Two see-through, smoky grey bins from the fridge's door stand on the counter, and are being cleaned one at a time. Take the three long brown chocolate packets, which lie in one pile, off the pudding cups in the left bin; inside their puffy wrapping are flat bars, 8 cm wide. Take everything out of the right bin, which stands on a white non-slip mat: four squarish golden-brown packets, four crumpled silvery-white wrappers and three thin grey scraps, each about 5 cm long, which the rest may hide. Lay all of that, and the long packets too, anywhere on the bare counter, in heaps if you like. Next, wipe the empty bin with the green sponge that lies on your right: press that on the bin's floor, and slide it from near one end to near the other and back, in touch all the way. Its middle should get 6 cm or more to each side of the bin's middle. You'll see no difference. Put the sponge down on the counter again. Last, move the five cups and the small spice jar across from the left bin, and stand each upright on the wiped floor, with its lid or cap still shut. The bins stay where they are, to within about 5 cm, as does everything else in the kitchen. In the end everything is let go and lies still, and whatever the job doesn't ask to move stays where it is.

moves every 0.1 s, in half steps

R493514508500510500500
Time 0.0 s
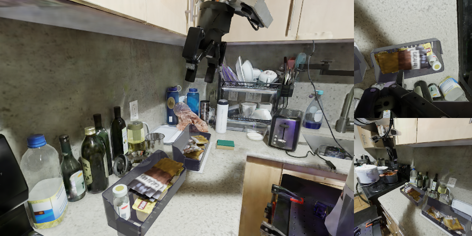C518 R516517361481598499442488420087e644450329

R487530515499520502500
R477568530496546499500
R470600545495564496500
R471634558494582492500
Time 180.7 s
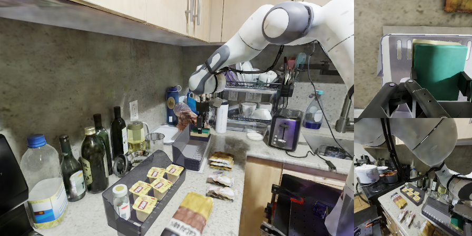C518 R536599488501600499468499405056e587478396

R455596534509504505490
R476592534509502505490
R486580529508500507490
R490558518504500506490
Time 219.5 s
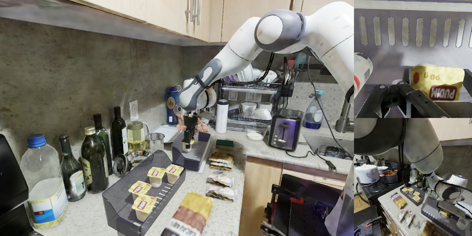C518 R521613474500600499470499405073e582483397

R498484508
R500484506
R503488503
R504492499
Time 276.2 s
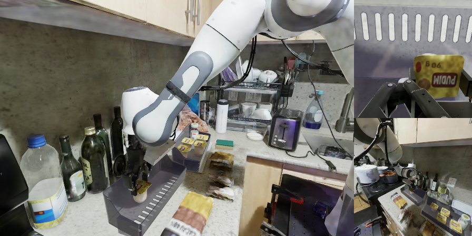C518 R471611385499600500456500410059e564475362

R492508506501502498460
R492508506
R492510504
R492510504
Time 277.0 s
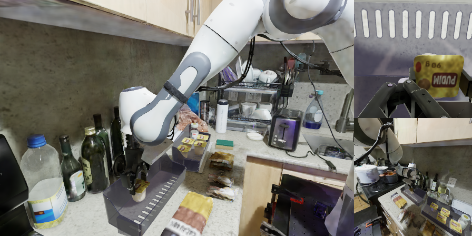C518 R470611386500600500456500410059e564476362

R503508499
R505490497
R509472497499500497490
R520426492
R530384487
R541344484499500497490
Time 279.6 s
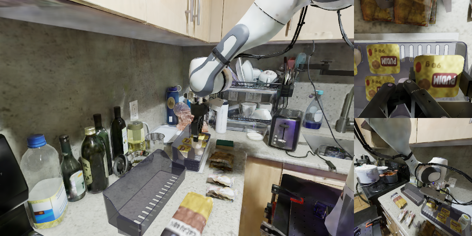C518 R527591446502600502466503406059e592459372

R481564513504494512490
R482566509503496511490
R485568508503496511490
R487560502501496509490
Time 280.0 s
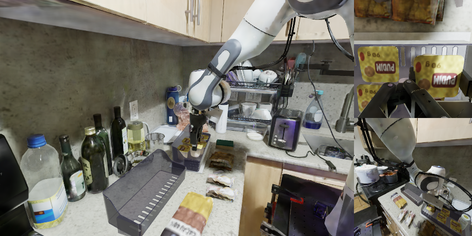C518 R527603447501600504466504406059e587463377

R487552500499496508490
R491536495498496508490
R494522494496496507490
R499508491496496505490
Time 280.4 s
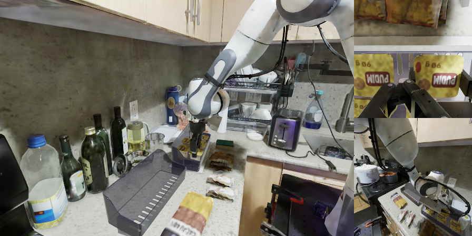C518 R527610447502600503466504406059e584467379

R502502488494496504490
R502502486492496504490
R505504485492496504490
R505504485492496504490
R506504483493496502490
R506504483493496502490
R506504483493496502490
R506504483493496502514
R506504483493496502513
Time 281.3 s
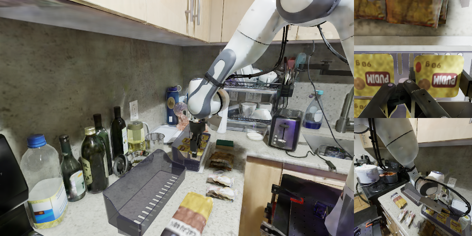C518 R527610446502600502467503406062e584467380

R506504483493496502513
R502500488494496504507
R500492494
R501488498
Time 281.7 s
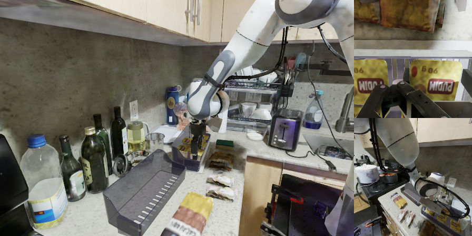C518 R528612445501600499468500405072e584467380

R501488498
R499488497
R499488497
R501490496
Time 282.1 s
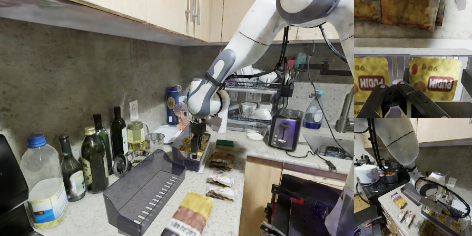C518 R527611445500600499468499405072e585467380

R503494497
R503498499
hold
hold
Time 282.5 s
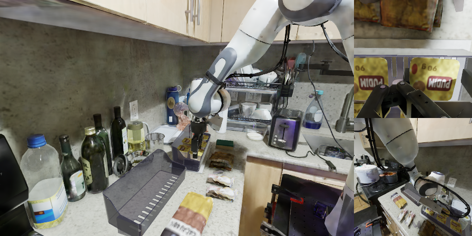C518 R527610444500600499468499405072e585466380

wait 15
R502486501
R503470499
R505434497499502497500
R506398494
R507370504497500495515
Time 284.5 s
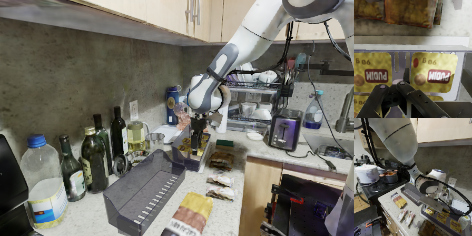C518 R527606445499600500468500405072e587465379

R506356513496500494515
R505372525498500493512
R504394533498500493500
R503426528
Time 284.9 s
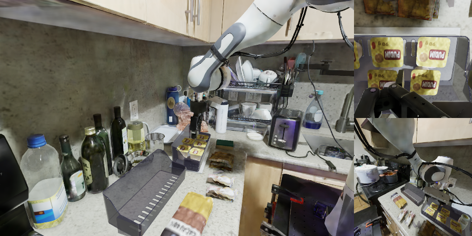C518 R526587449499600499468499405087e593459374

R502448526500500494500
R502464520501498496500
R503472518
R506478513
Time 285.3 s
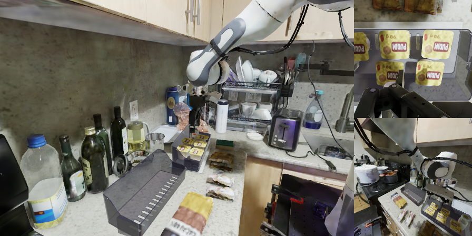C518 R525582452498600500467500406087e594458373

R508482507
R509486503
R510488501500498494500
R512490502500498494500
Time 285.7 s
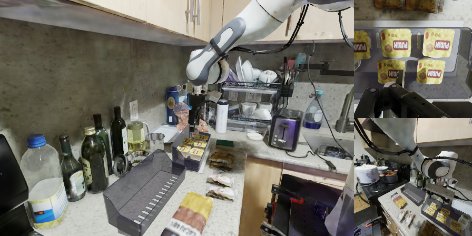C518 R524582453498600501467500405087e594458373

R512490502500498494500
R510490501
R506490500
R503492499
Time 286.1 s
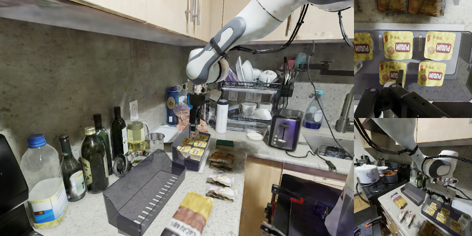C518 R526581453500600500469500405087e594458373

R501496498
hold
hold
hold
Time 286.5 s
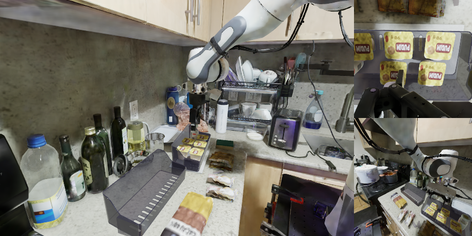C518 R526580453501600500468501405087e594458373

hold
hold
hold
hold
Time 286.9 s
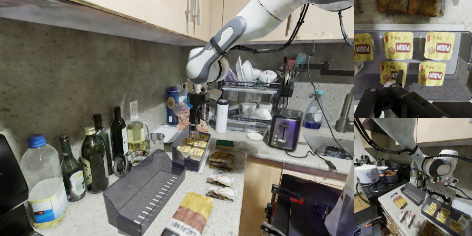C518 R526580453501600500468501405087e594458373

hold
hold
hold
hold
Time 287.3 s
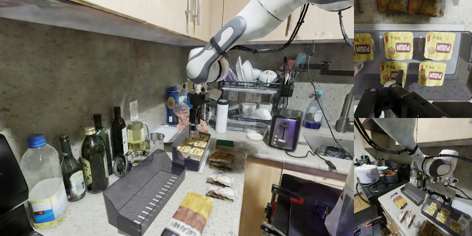C518 R526580453501600500468501405087e594458373

hold
hold
hold
hold
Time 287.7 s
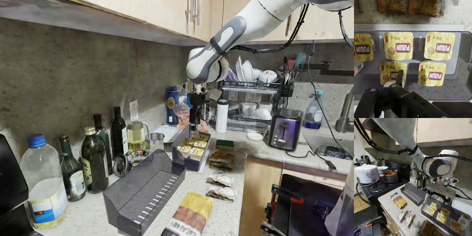C518 R526580453501600500468501405087e594458373

done
